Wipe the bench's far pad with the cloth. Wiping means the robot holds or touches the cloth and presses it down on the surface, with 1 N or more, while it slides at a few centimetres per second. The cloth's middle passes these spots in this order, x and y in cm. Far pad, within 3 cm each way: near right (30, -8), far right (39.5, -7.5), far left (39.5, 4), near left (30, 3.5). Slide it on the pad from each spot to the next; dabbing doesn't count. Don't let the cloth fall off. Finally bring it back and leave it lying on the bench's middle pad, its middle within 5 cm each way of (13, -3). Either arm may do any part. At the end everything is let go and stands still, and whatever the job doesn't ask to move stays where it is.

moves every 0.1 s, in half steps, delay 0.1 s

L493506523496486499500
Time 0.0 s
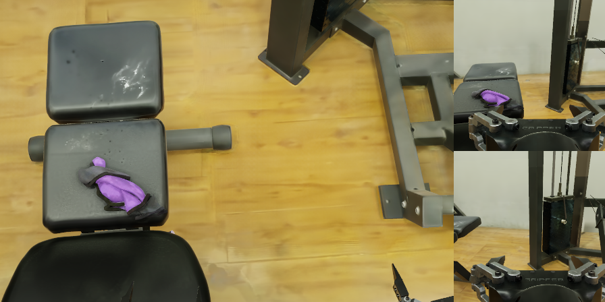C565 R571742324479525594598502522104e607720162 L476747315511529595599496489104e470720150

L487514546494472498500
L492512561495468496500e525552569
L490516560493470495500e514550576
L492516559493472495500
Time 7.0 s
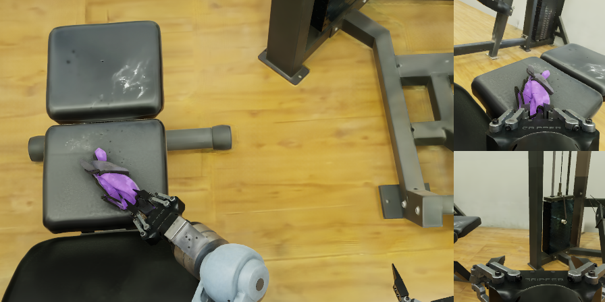C565 R571742324479525594598502522104e607720162 L453768359439547564563481575021e468738227

L497520490494500500487
L497520490494500498487
L497520490494500498487
L497508490490498503490
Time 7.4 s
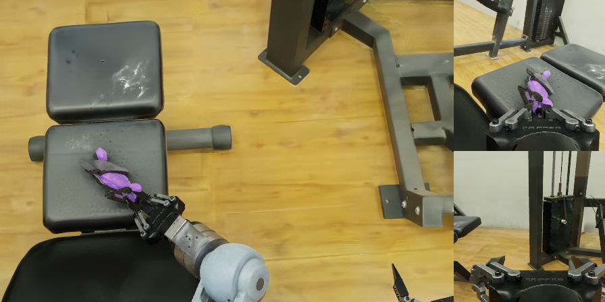C565 R571742324479525594598502522104e607720162 L453767359439547564564481575014e468738227

L497494490484498509490
L499484491483500511490
L500476496485500511490
L503482499492500505490
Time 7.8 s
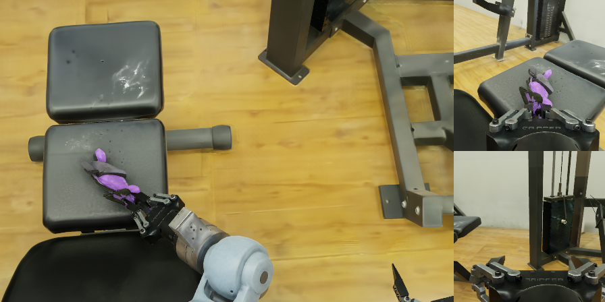C565 R571742324479525594598502522104e607720162 L452766357435549558564493577013e469737230

L505490504
L500498500
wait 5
L498484527499510502490
L498470555499522502490
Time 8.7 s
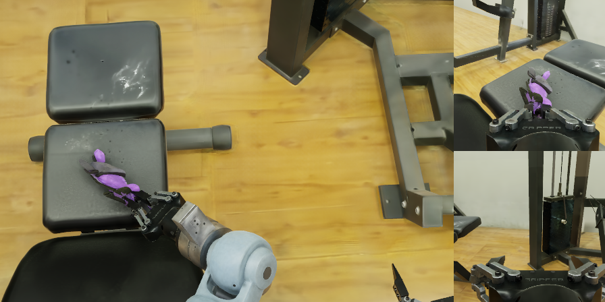C565 R571742324479525594598502522104e607720162 L453764358436550558565496576013e468736232

L496466554502520501490
L494478555502520501490
L496488567500524500490
L492490561500520500490
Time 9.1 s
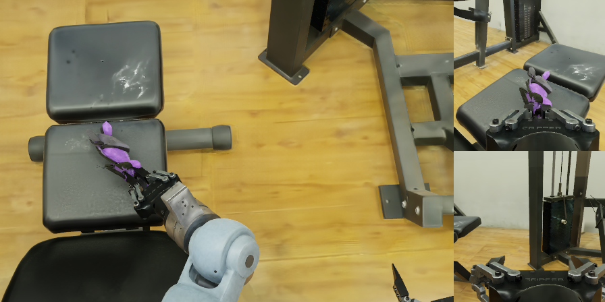C565 R571742324479525594598502522104e607720162 L453759369446550568576496564013e462734235

L493494562500518500490
L495500569499522502490e451468537
L492500561499520502490e450466534
L489500562501520503490
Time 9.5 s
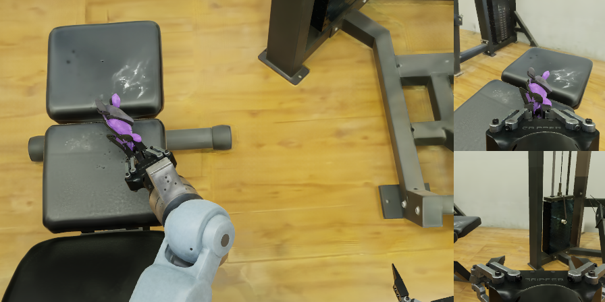C565 R571742324479525594598502522104e607720162 L453759382457550575585495552013e455729241

L497506569499524502490
L492510561497520501490
L490512560499518502490
L493516562499520502490
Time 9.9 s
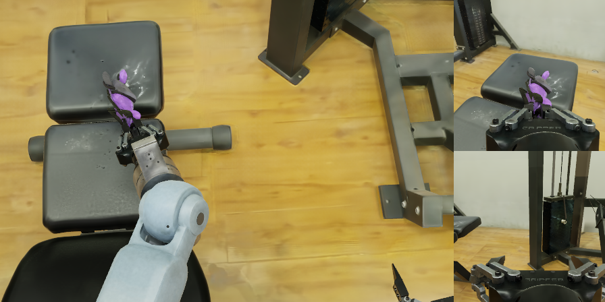C565 R571742324479525594598502522104e607720162 L453759395469550581592496538012e448724247

L489516556499518502490
L489508534499510502490
L493514523499508502490
L500520523500510500490e485480516
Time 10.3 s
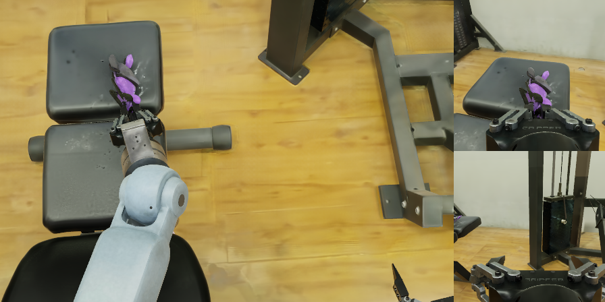C565 R571742324479525594598502522104e607720162 L453761404478550584596496527012e446719253

L492520521499510502490e485480516
L491516518499508502490
L495518513
L496520511497504501490
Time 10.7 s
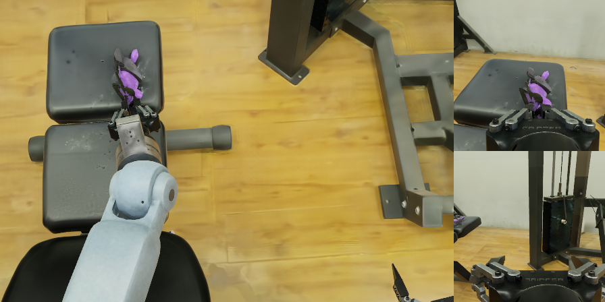C565 R571742324479525594598502522104e607720162 L452763409483549586598496521012e444716255

L498522510497506501490
L497524507497506501490
L496526505497506501490
L496524500
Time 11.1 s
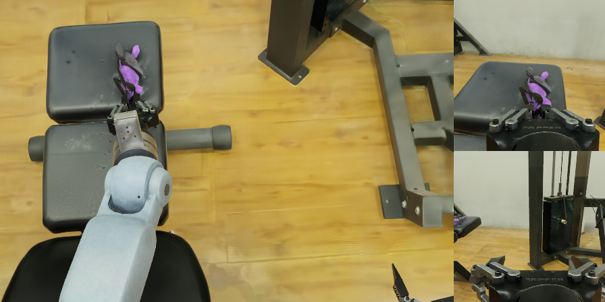C565 R571742324479525594598502522104e607720162 L453764412487548587598496517012e444714257

L496522494
L497522492
L497522492
L497522492
L497522492
L497522492
L497522492
L497522492
L495520502
L493520512
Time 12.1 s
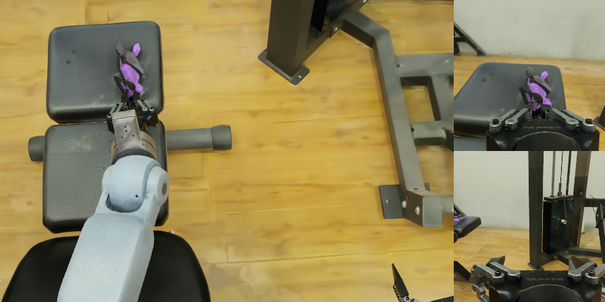C565 R571742324479525594598502522104e607720162 L453764413488548587599496516012e444714258

L494520517
L494520517
L494520517
L494520517
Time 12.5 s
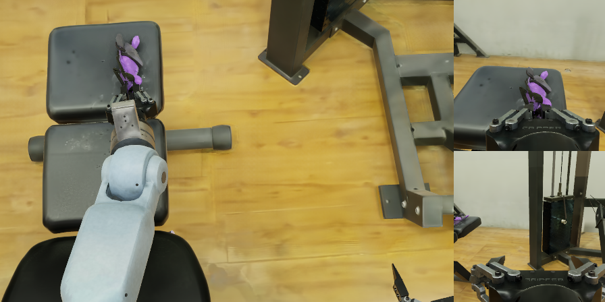C565 R571742324479525594598502522104e607720162 L452764417488548587599496516012e447711262

L494520517
L493520519
L493518519
L494518517
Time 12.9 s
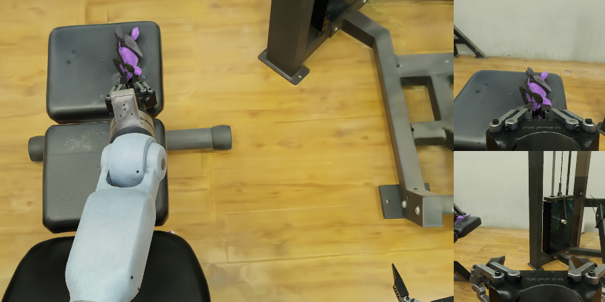C565 R571742324479525594598502522104e607720162 L451764422488548587599496516012e450708267

L494518517
L494518517
L494518517
L494518517
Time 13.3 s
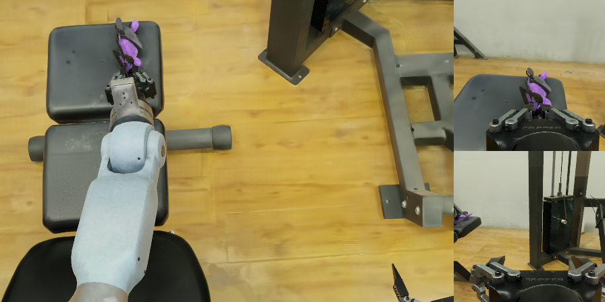C565 R571742324479525594598502522104e607720162 L451763427488548587599496516012e454704272

L491518518
L489518517
L479518509
L471518502
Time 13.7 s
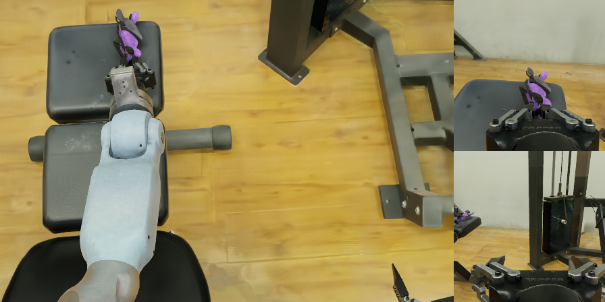C565 R571742324479525594598502522104e607720162 L451763433488548587599496516012e460698278

L465518495
L461520489495496502490
L459520484495496502490
L455522483
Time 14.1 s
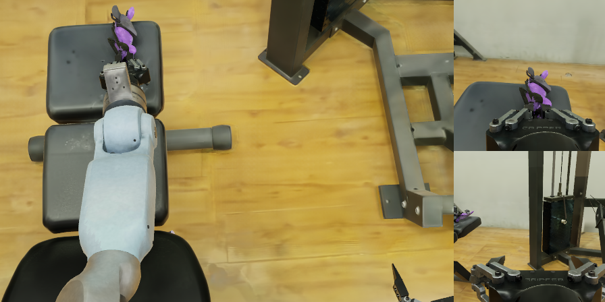C565 R571742324479525594598502522104e607720162 L448763434489548587599495516012e461695281

L456522481
L460524482
L460524482
L460522482
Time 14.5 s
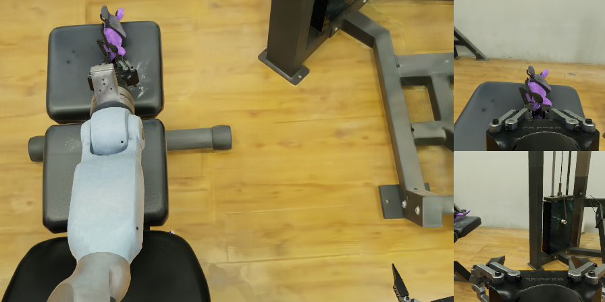C565 R571742324479525594598502522104e607720162 L443763433489548587599495515012e459695280

L451522481
L452524479
L456524481
L456524481
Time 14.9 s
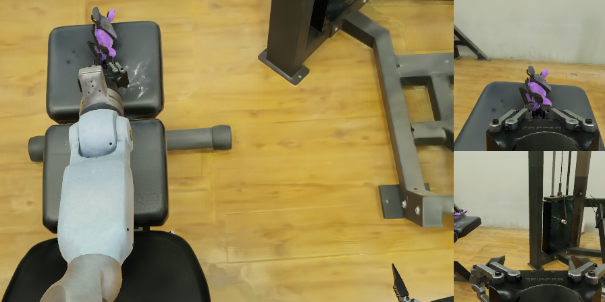C565 R571742324479525594598502522104e607720162 L438763432489548587599495516012e457695279

L456524481
L452522479
L450524479
L454524480
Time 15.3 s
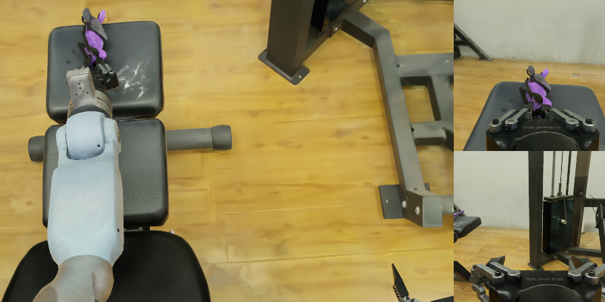C565 R571742324479525594598502522104e607720162 L433763431489548587599495516012e455694279

L456524481
L450524479
L451524477495498502490
L454524476495498502490
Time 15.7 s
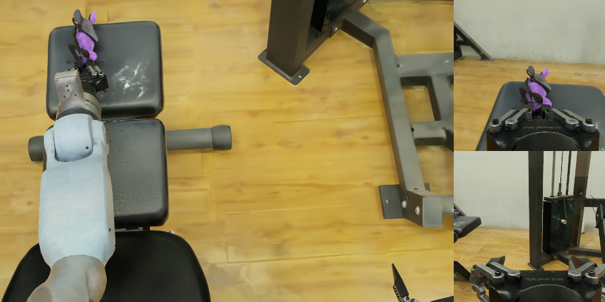C565 R571742324479525594598502522104e607720162 L428763430489548587599495515012e453694279

L458524469495496502490
L471526465
L488526463
L497526463
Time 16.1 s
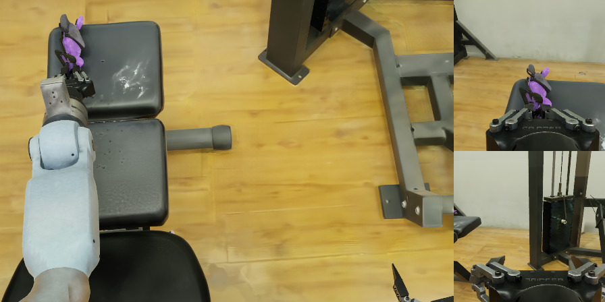C565 R571742324479525594598502522104e607720162 L422763426487548587599496516012e447697274

L502526462
L504526463
L505526464
L505526464
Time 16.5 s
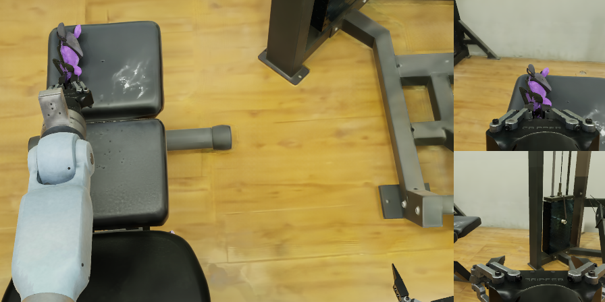C565 R571742324479525594598502522104e607720162 L422763421487548587599496517012e441702267

L505528464
L505528464
L505528465
L504528467
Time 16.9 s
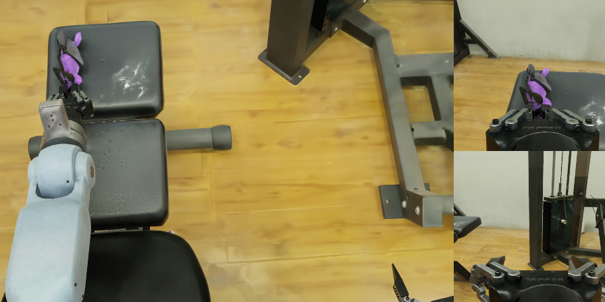C565 R571742324479525594598502522104e607720162 L422764416487548587599496517012e437705261

L503526471
L504526474
L504526474
L504526474
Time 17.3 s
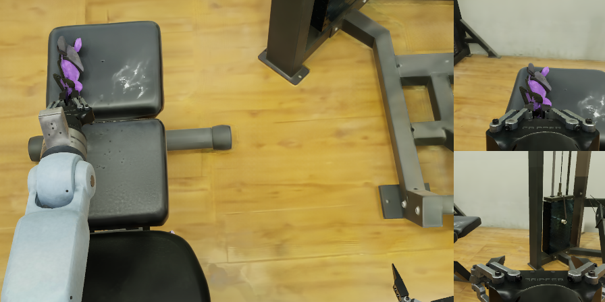C565 R571742324479525594598502522104e607720162 L423764413487548587599496517012e435707258

L502526477
L500526483
L501524487
L501524487
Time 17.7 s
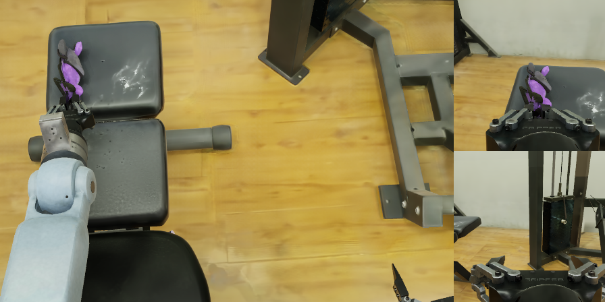C565 R571742324479525594598502522104e607720162 L423764411487548587599496517012e433708256

L501524487
L500524489
L500524489
L498524489
L498522489
L511496461
L523470434
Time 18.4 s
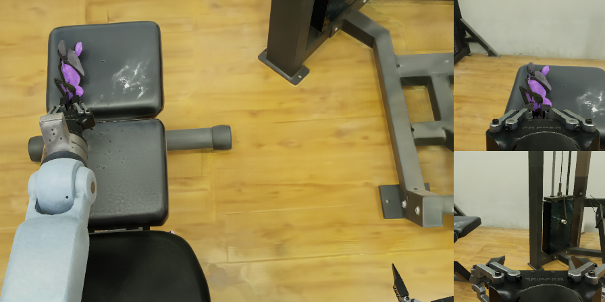C565 R571742324479525594598502522104e607720162 L423765411487548587599496517012e433708255

L533470425
L542470435
L538478440
L536484441
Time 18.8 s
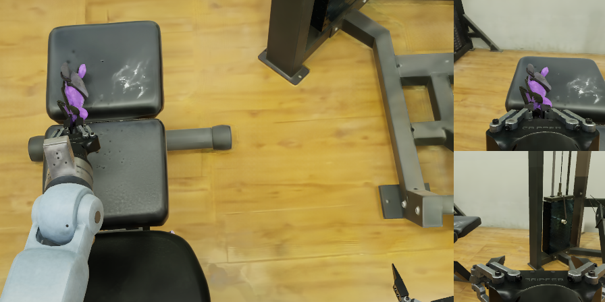C565 R571742324479525594598502522104e607720162 L428761395486551585598497518012e426712241

L534490438
L534494438
L532498439
L531500441
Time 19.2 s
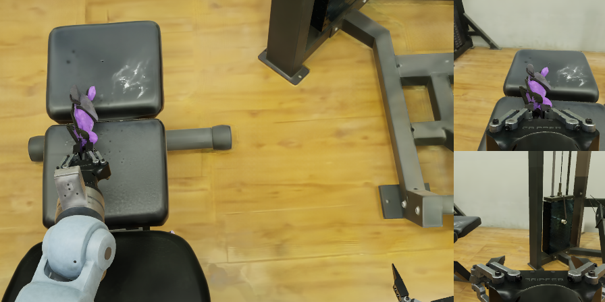C565 R571742324479525594598502522104e607720162 L433761384487551585598497517012e422713231

L530504445
L520500465
L513504477
L509508482e493496484
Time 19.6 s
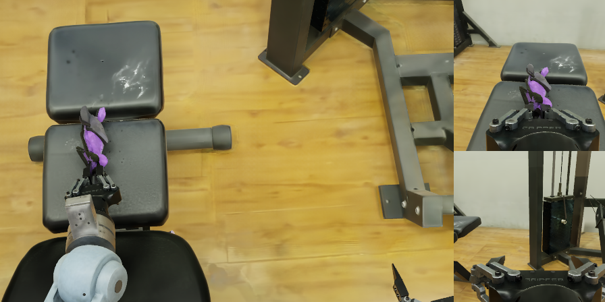C565 R571742324479525594598502522104e607720162 L439764373487551585599497517012e420714222

L510514480e492496486
L510512485
L509510487
L509512487
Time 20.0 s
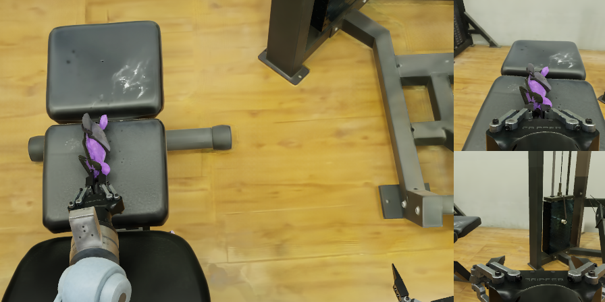C565 R571742324479525594598502522104e607720162 L440765370487550586598496517012e419714219

L509514487
L509516487
L510520485
L509520487
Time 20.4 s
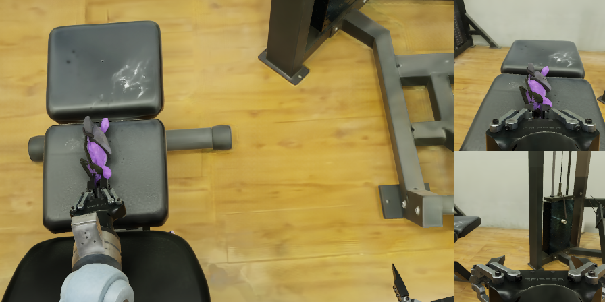C565 R571742324479525594598502522104e607720162 L440766368487549586598496517012e419714218

L509518488
L506518490
L505518491
L507516492
L505516491
L505516491
L507516492
L507516492
L505516491497502501514
L505516491497502501512
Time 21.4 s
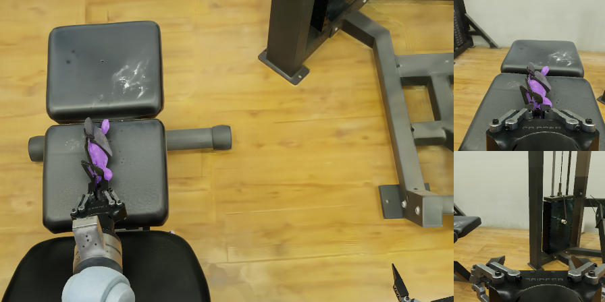C565 R571742324479525594598502522104e607720162 L441766367487549586598496517012e419714217

L505516491498502499510
L504512495
L501506498
L498504499
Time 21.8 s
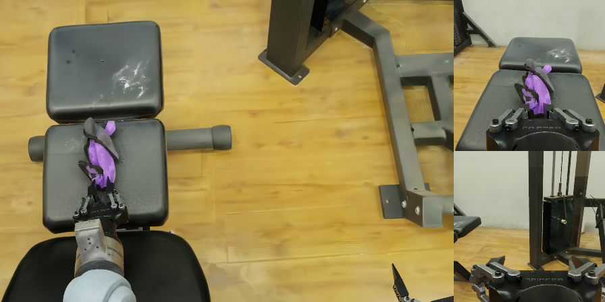C565 R571742324479525594598502522104e607720162 L441768366488549586599496516023e419714217

hold
L500498500500500500511
L500492500500500500510
L501472492500500500514
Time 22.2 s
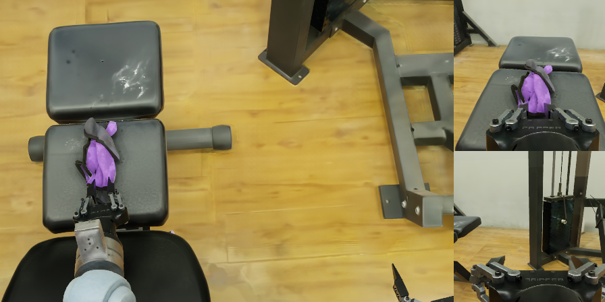C565 R571742324479525594598502522104e607720162 L441769366488550586599496516028e419714217

L504452484500500500509
L507430475503500499532
L511420466504500500528
L515416456504500500540
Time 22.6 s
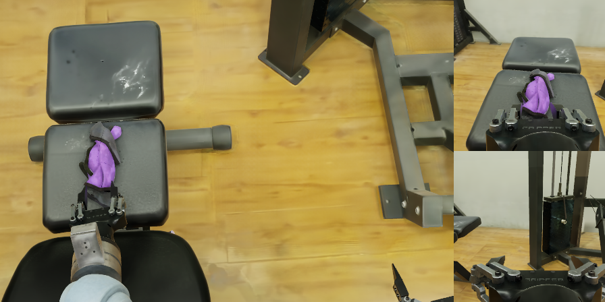C565 R571742324479525594598502522104e607720162 L441762361487552585598497517053e416711214

L519412451504502500537
L513438473506502500527
L508466495506502500513
L503486503
